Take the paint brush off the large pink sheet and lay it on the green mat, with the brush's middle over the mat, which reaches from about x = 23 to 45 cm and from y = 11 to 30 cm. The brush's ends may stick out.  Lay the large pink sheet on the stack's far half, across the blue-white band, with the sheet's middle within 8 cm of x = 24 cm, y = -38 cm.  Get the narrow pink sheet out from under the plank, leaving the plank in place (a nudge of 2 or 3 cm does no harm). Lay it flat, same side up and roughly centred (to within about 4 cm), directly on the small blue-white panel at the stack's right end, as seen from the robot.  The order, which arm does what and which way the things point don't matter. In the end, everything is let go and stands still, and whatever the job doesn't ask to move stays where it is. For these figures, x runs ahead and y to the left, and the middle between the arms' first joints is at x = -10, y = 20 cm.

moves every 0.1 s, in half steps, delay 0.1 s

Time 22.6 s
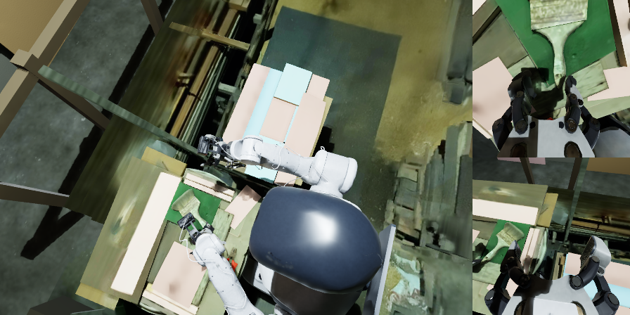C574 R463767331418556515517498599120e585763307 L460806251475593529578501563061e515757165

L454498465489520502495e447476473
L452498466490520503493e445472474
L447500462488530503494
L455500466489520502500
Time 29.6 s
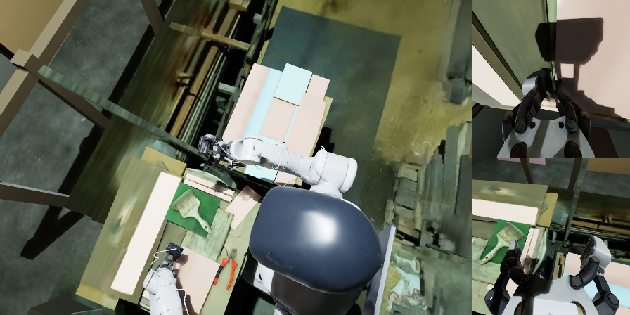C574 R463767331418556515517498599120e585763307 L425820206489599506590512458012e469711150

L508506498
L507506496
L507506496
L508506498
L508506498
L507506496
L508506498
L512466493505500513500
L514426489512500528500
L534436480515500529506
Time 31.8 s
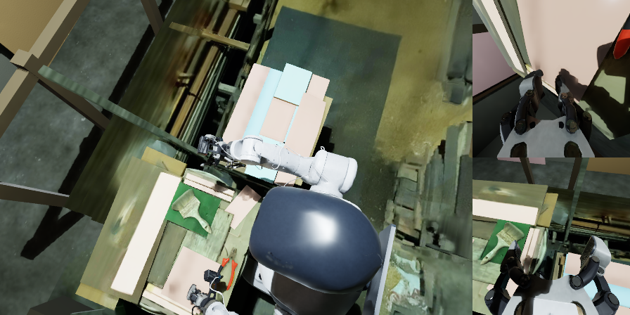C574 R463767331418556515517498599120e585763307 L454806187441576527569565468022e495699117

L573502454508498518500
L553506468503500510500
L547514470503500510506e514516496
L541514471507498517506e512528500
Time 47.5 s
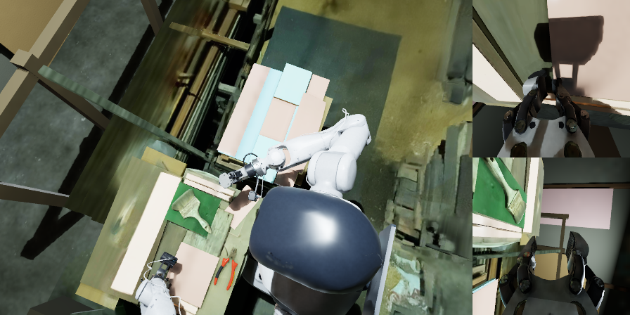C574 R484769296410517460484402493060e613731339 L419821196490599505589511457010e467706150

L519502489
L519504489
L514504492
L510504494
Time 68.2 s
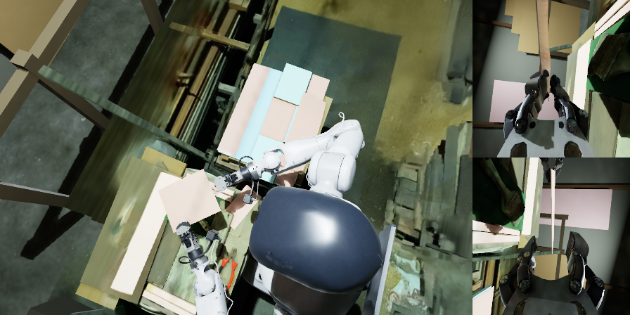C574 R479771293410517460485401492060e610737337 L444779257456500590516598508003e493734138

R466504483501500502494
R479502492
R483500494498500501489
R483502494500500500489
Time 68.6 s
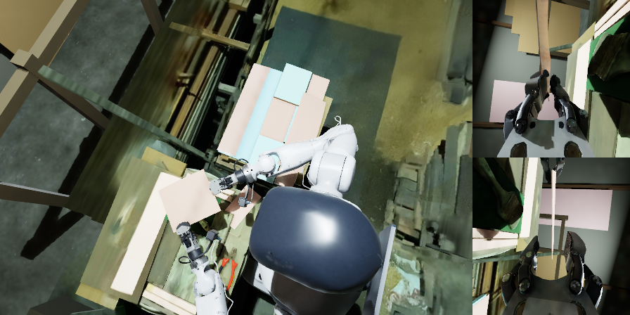C574 R473772290410516460486401491051e606742334 L444779257456500590516598508003e493735138

R483502491500500500493
R484502493
R485502495
R487502494
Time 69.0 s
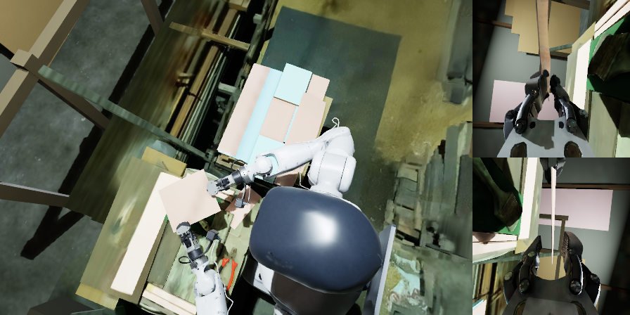C574 R470772289410516460486401491040e603745333 L444779257456500590516598508003e493735138

R486502492
R490502494
R495500496500500500460
R499502498500500500460
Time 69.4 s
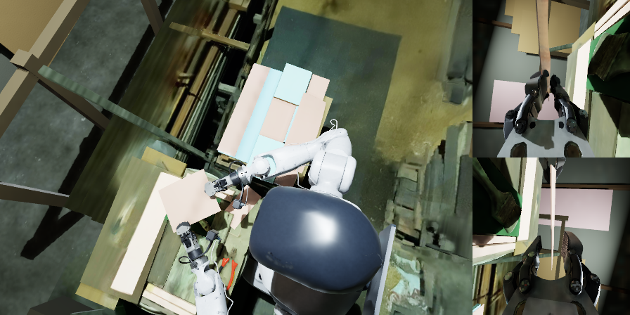C574 R468773288410516460486401491033e601747332 L444779257456500590516598508003e493735138

R499500498500500500473
R499500498500500500493
hold
hold
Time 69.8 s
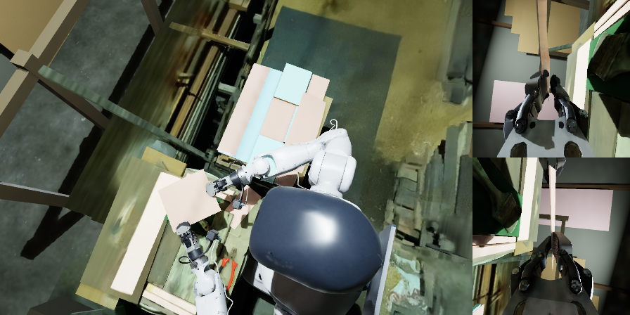C574 R468773288410516460486401491002e601747332 L444780257456500590516598508003e493735138

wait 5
L501498502500500500528
L501498502500500500528
L500500500500500500521
L496502498500500500505
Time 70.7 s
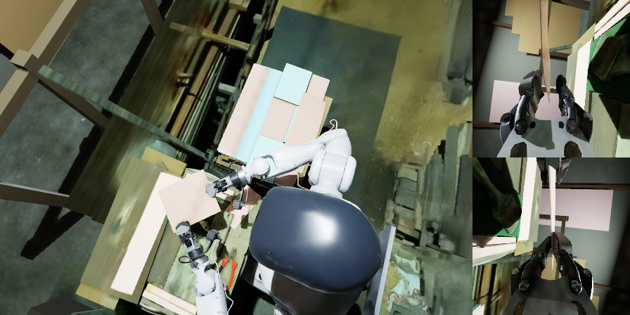C574 R468773288410517460486401491002e601747332 L445779258456500590516598508027e493735138

L496502498
L496502498
hold
R504500530500506500498 L504500484
R506500561499510498498 L511500468
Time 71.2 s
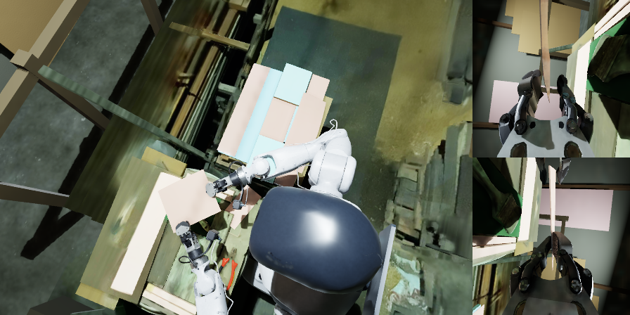C574 R468773289409516461486401492002e601747332 L445779257456499590516598508029e493734138

R511502577501512497498 L515502459
R508502553501508497498 L511502472
R516506551501510497498 L510498473
R524508560501512497498 L510492466
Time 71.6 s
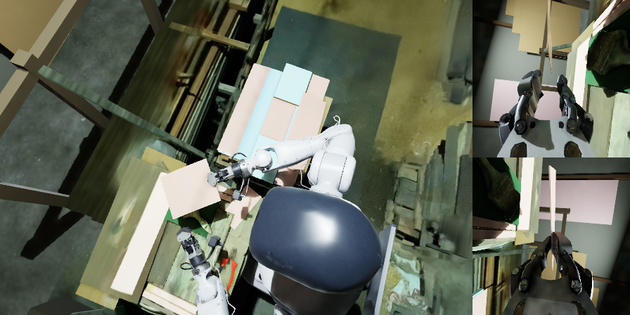C574 R469773300407517466484401493002e604743335 L446779251456500590516598508029e495732134

R529510569500514496498 L510494457
R520506546501508497498 L506496471
R527506542501508497498 L502490476
R540510551501510497498 L499480470
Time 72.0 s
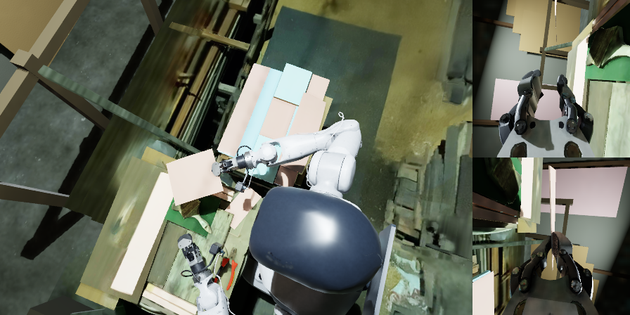C574 R474774312405519474482402494002e609737337 L448777245456500590516598508029e496727129

R548514558500512496498 L496476465
R534512538500508496498 L497484476
R536512537501508497498 L497478483e511484484
R544510546499512498498 L497470483e511478479
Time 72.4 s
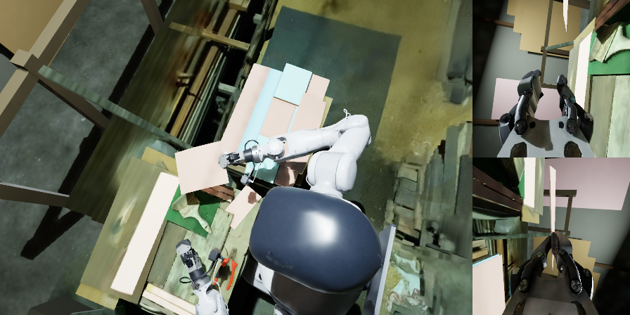C574 R480776321404520480480402496002e614731339 L448773240456500590516598508029e496723126

R551516556500514496498 L495464480
R536514537500508496498 L497476488
R536514537500508496498 L498474492
R544512546501510497498 L497466490
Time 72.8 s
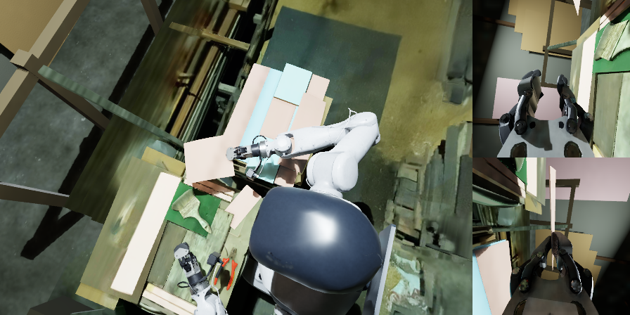C574 R489777330403521488479402498002e619724339 L447767237456500590516598508029e498717122

R551516556500512496498 L496458489
R537512539500508496498 L496470493
R537512539501508497498 L497488499
R545512548499512498498
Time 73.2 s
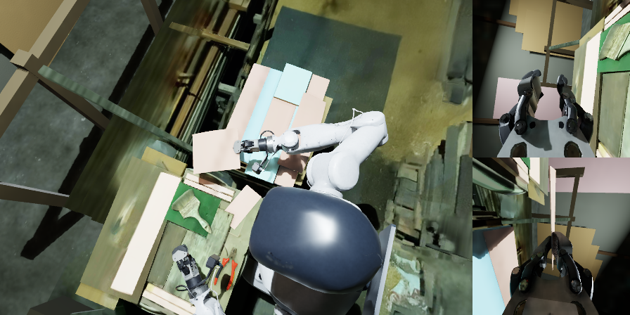C574 R497779339403523494477403499002e624720337 L447761235456500590516598508029e498713120

R553518557500514496498
R537510539501508497498
R537510539501510497498
R545510548499512498498
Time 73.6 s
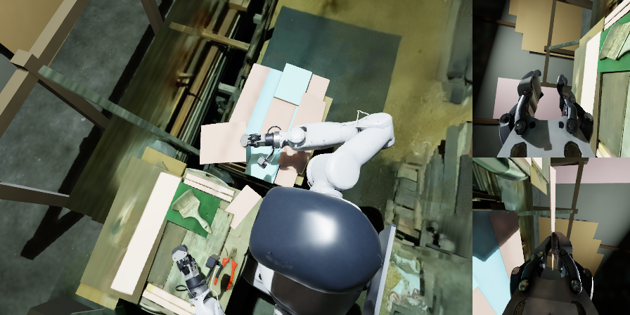C574 R504781347403524501476403500002e627717334 L447761235456500590516598508029e498713120

R553516557500512496498
R537510539500508496498
R537508539501510497498
R545510548499512498498
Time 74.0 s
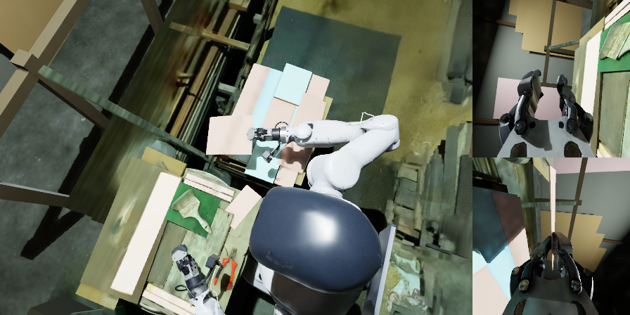C574 R513783357404526508474403503002e630715331 L447761235456500590516598508029e498713120

R553516557500514496498
R535510540501508497498
R537508539499508498498
R545510548499512498498
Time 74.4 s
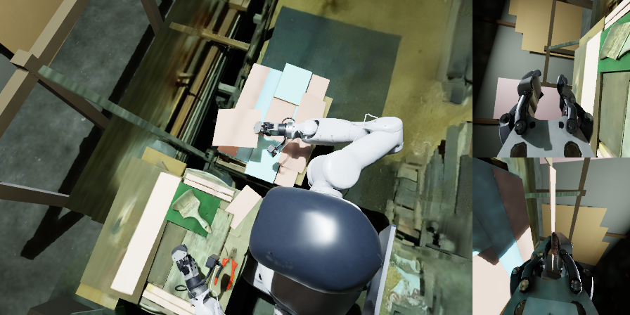C574 R521785366405527515473404505002e632713329 L447761235456500590516598508029e498713120

R553514557501514497498
R535508540501508497498
R535508540501508497498
R545510548501510497498
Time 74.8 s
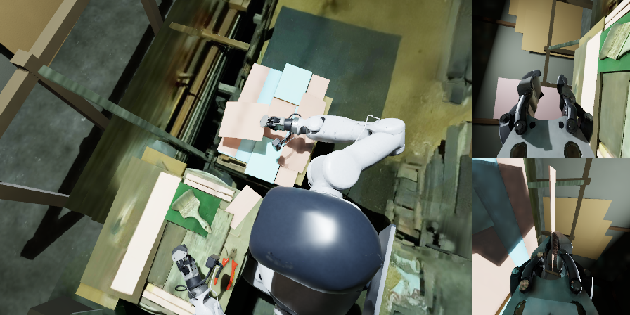C574 R529787375407529522472404507002e633713327 L447761235456500590516598508029e498713120

R553514557501514497498
R537508539501510497498
R531514537501508497498
R537524548499510498498
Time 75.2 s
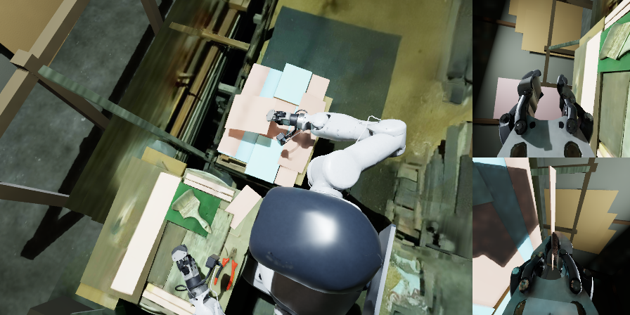C574 R537789384409530528471405509002e634713327 L447761235456500590516598508029e498713120

R543532553499512498498
R529546541500506500498
R516560535
R506542522
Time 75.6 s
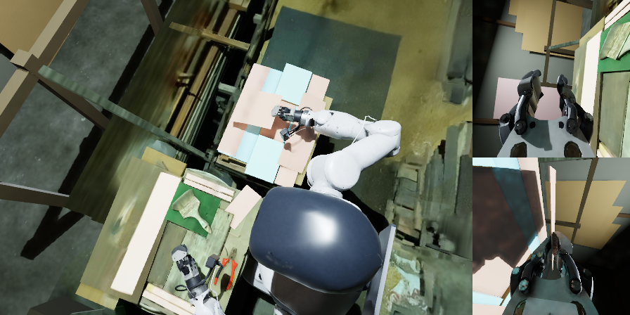C574 R544795392411531533471405511002e632717328 L447761235456500590516598508029e498713120

R501532513
R500534507
R499534503496500489514
R498526501492500479513
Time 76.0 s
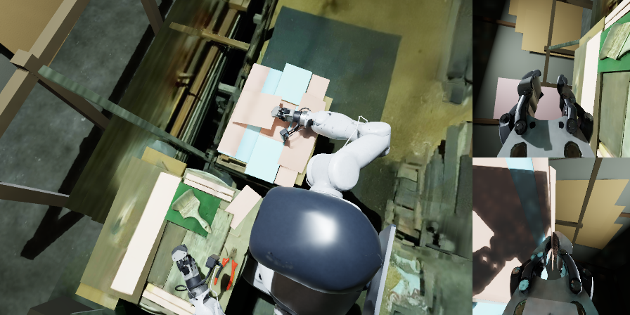C574 R545805395412532533470405512003e627723330 L447761235456500590516598508029e498713120

R495522499491498473516
R496524500490498471508
R493518500492498479500
R494514501496498486505
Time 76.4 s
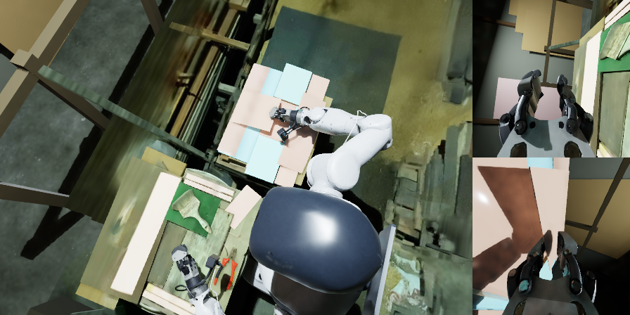C574 R545811395419550530453414518020e627718334 L447761235456500590516598508029e498713120

R496514500496500489505
R497514499497500490500
R496514498497498490500
R497516499497498490500
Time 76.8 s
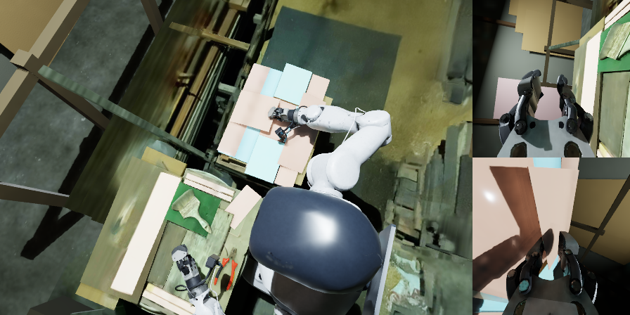C574 R544813396423557529446418520025e625717337 L447761235456500590516598508029e498713120

R496514500497500490500 Le508506498
R497508499497500495500 Le508506498
R496502498
L504502500
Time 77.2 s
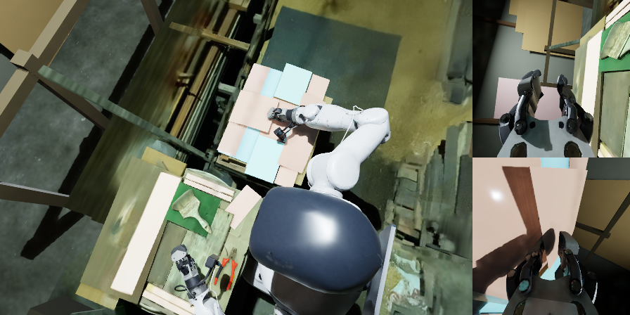C574 R543816396426562527442421521025e624716339 L446761235456500590516598508029e499713119

hold
hold
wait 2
R518498494
R534494487
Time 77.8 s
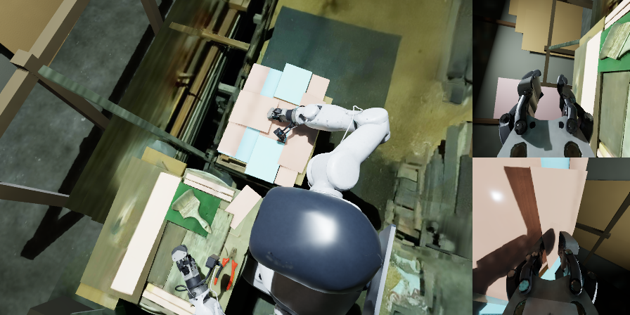C574 R543816396426561527442421521025e624716338 L447761235456500590516598508029e499713119

R548496483
R549496480
R538474473498502492500
R527454463495502484500
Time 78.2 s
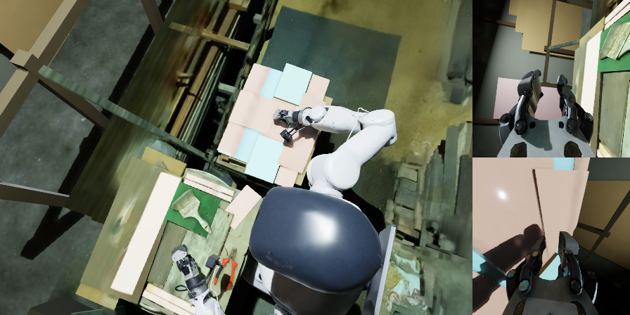C574 R550815393426561527443421521025e627713336 L447761235456500590516598508029e499713119

R499450452493500481500
R484460445491500477500e530472464
R472464445492500479500e528494460
R463474450495502484500
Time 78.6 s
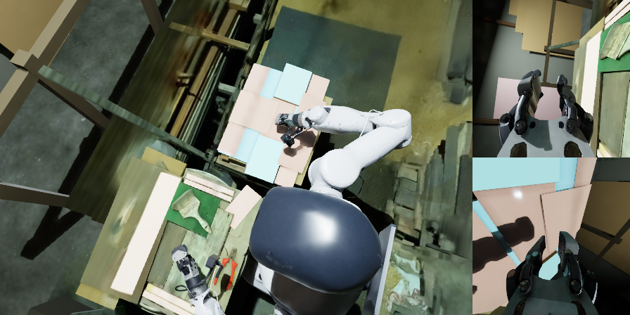C574 R552807382438575523430434527025e634704331 L447761235456500590516598508029e499713119

R457488444494500485500
R460498436493500483500e502528487
R473496458497498490500e506536478
R467494459496500493500
